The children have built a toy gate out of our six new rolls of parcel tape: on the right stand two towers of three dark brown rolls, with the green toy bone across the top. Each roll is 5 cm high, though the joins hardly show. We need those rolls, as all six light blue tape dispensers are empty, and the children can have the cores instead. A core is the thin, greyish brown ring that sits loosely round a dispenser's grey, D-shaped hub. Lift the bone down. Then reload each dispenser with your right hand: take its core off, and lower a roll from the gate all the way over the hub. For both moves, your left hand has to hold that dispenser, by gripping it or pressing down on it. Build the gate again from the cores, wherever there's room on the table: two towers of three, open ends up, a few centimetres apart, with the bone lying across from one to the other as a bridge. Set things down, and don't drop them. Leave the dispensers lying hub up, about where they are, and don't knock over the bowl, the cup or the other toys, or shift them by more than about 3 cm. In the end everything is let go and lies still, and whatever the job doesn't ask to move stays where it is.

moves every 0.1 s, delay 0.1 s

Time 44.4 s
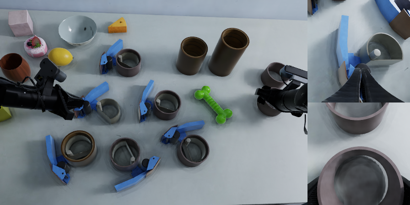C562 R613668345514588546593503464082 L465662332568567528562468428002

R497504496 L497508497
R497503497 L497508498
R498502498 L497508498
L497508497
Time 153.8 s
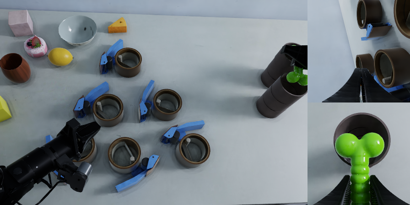C562 R616634358512588546595503469022 L480644308564535569473593477001

R504489503
R504490503
R503492502
R502495501
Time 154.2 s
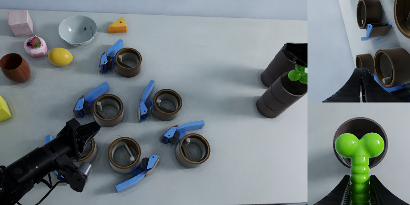C562 R617633359513587547595503469022 L480644308564535569473593477001

R501497500
R501498500
hold
hold
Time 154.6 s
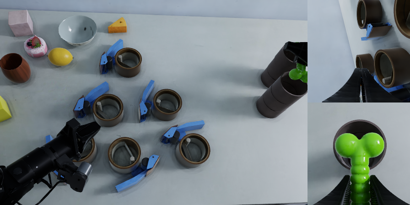C562 R618632359513587548595503468022 L480644308564535569473593477001

hold
R500502500
R500506500
R499506500
R499508501
R500510501
R500510501
R499511501
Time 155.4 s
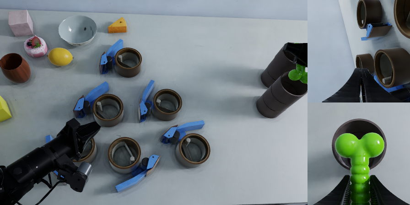C562 R618633359513587548595503468022 L480644308564535569473593477001

R499513500
R499512500
R499512501
R499512501
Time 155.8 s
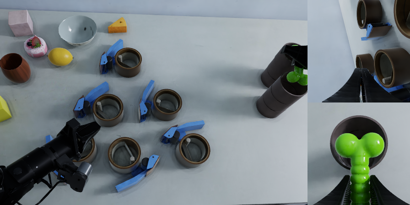C562 R618635359514587548595503468022 L480644308564535569473593477001

R499511501
R499509501
R499507501
R499507500
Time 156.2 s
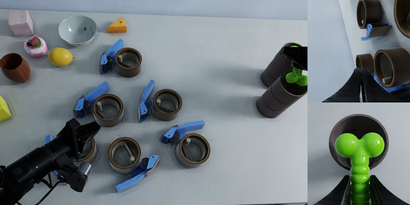C562 R618636359514587548595503468022 L480644308564535569473593477001

R499507500
R499507500
R500500500
R500500500500500500490
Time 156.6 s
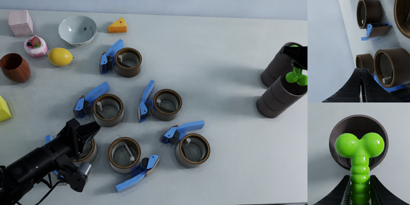C562 R618636359514586549595503468022 L480644308564535569473593477001

hold
hold
R500501500500500500520
R500501500500500500520
R500501500500500500513
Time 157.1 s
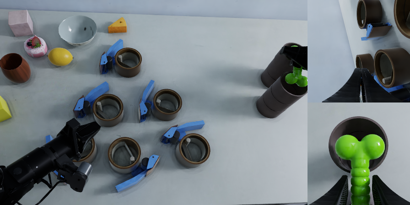C562 R618636360514586549595503468034 L480644308564535569473593477001

hold
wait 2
R500486499
R500471499
R496457488503500499540
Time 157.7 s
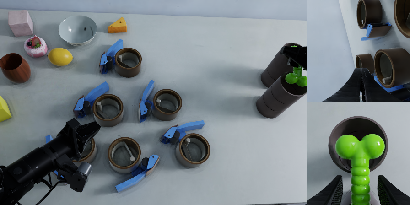C562 R618635360514586549595503468041 L480644308564535569473593477001

R493448476507500498540
R490453469510500497540
R489463467510500497524
R492480478507500498512
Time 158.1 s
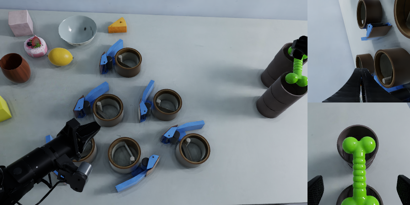C562 R616621353516582555595503468092 L480644308564535569473593477001

R496489490504500499500
R499493497
R499495499
R499495499
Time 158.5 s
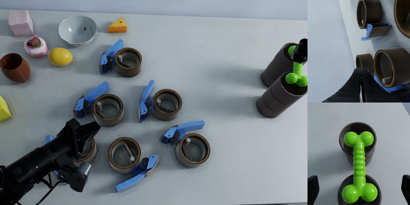C562 R615619349517580557594503467099 L480644308564535569473593477001

R499494499
R499495499
R500497500
R500498500
hold
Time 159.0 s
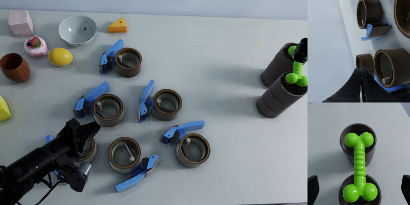C562 R615618349517579558595503467099 L480644308564535569473593477001

hold
hold
hold
hold
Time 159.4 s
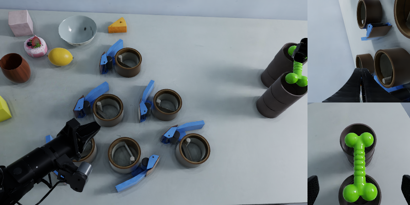C562 R615618349517579558595503468099 L480644308564535569473593477001

hold
hold
hold
hold
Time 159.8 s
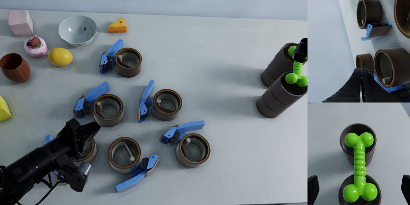C562 R615617349517579558595503468099 L480644308564535569473593477001

hold
hold
hold
hold
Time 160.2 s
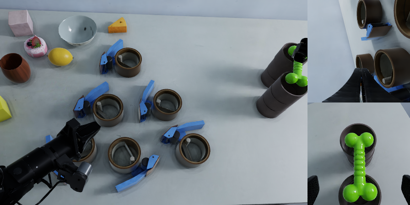C562 R615617349517579558595503468099 L480644308564535569473593477001

done
